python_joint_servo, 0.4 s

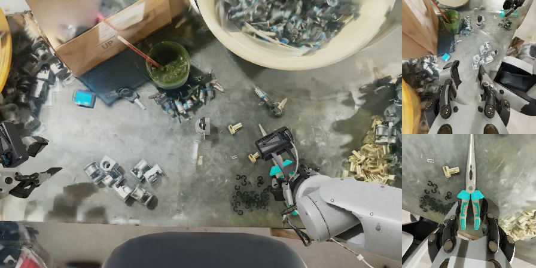R joints -10 -33 -27 -120 -8 39 32, 312 -171 16, 30 18 -94, 50 -87 -1, 47. L joints 10 6 24 -114 42 -27 13, 310 276 152, 42 -72 -55, -86 -52 2, 39. Camera 193 -2 1144, 17 1 -98, 5 -100 0
right.servo_j([-0.171, -0.576, -0.471, -2.089, -0.143, 0.683, 0.559])
right.gripper.move(0.047)
left.servo_j([0.181, 0.096, 0.416, -1.985, 0.731, -0.465, 0.234])
left.gripper.move(0.039)

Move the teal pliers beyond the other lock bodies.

right.servo_j([-0.194, -0.570, -0.446, -2.089, -0.162, 0.680, 0.574])
right.gripper.move(0.002)
left.servo_j([0.178, 0.203, 0.403, -2.010, 0.734, -0.491, 0.217])
left.gripper.move(0.040)
